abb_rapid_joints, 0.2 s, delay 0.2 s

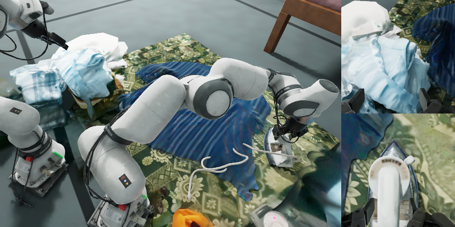R joints -24 60 -36 -67 35 117 -82, 524 -781 84, 1 0 -100, 34 -94 0, 60. L joints 7 -63 4 -160 -1 127 10, 355 284 410, 49 1 -87, -1 -100 -2, 89. Camera -140 -482 881, 57 26 -78, 41 -91 0
T_ROB_R: MoveAbsJ [-24.1,60.0,-36.1,-67.0,35.2,116.8,-81.8], vmax, fine, tool0;
T_ROB_R: g_MoveTo 60.2;
T_ROB_L: MoveAbsJ [7.0,-62.8,3.6,-160.3,-1.2,126.6,10.0], vmax, fine, tool0;
T_ROB_L: g_MoveTo 89.2;

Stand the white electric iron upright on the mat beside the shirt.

T_ROB_R: MoveAbsJ [-24.1,59.9,-36.1,-67.2,35.2,116.9,-81.9], vmax, fine, tool0;
T_ROB_R: g_MoveTo 5.7;
